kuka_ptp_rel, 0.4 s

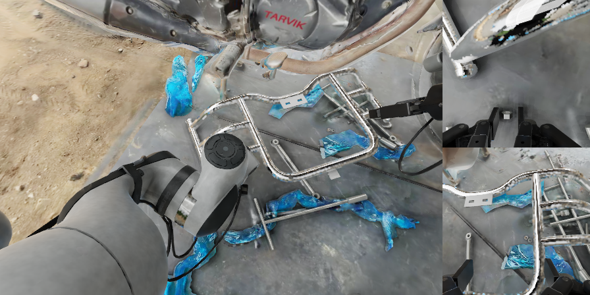R joints -20 -17 11 -150 52 142 -73, 484 -391 220, 39 38 -84, 45 -88 -18, 89. L joints 62 -32 -125 -139 -47 151 -28, 282 -11 13, 10 2 -100, 4 -100 -1, 28. Camera 76 -34 697, 47 6 -88, 13 -99 0

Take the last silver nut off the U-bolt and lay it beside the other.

R: GRIP(89.3)
L: PTP_REL {A1 -0.76, A2 -0.05, A3 0.92, A4 -0.04, A5 0.01, A6 -0.45, A7 0.05}
L: GRIP(28.4)
